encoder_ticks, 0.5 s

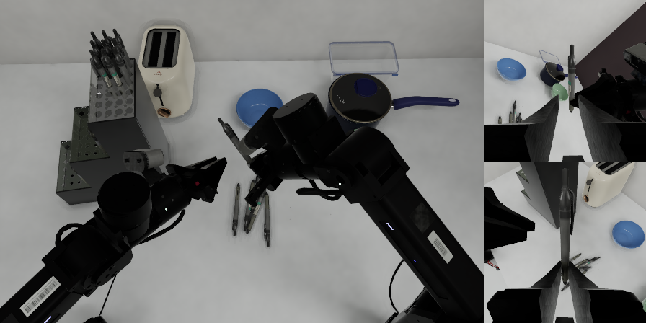R joints 43 96 121 -74 -8 -7, 290 -15 307, 34 55 -77, 80 -60 -7, 9. L joints -41 61 64 -15 3 -43, 277 48 336, 69 -69 -24, -39 -62 68, 25. Camera 0 0 902, 44 1 -90, 0 -100 -1
2532,3142,3428,1201,1959,1973,9,1576,2744,2771,1880,2083,1562,25

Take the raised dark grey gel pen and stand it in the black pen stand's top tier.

2532,3142,3428,1201,1959,1973,0,1554,2822,2799,1932,2062,1559,26
